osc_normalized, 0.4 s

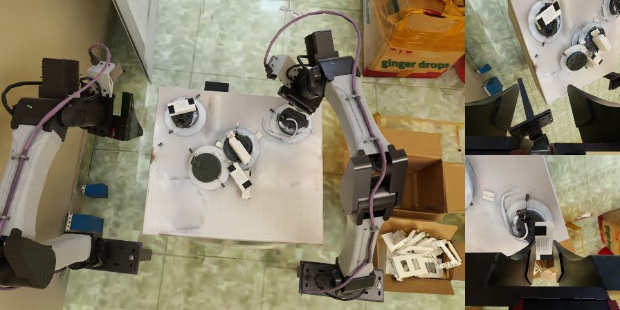R 439 -168 84, 15 31 -94, 93 -37 3, 30. L 294 251 185, 39 -42 -82, -24 -91 35, 86. Camera 31 -28 1037, 25 3 -97, 11 -99 0

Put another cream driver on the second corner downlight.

[-0.001, 0.005, -0.054, -0.024, -0.003, -0.021, 1.00, 0.000, 0.000, 0.000, 0.000, 0.000, 0.000, -1.00]
